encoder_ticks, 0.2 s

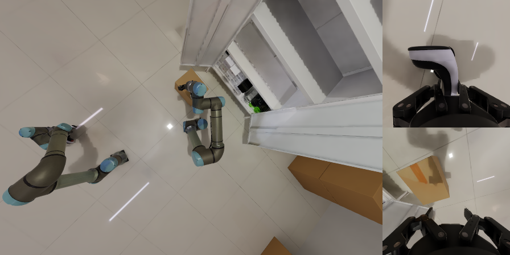R joints 76 -125 112 -105 -84 -11, 376 -403 418, 46 0 -89, 1 100 0, 87. L joints 109 -71 115 -134 -90 73, 449 766 34, 0 0 -100, 81 59 0, 43. Camera 100 -156 1301, -8 -17 -98, -38 -90 19
2916,623,3325,859,1089,1918,87,3284,1245,3355,522,1019,2881,43

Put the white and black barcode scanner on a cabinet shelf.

2916,623,3325,859,1089,1918,87,3251,1244,3336,541,1019,2829,2
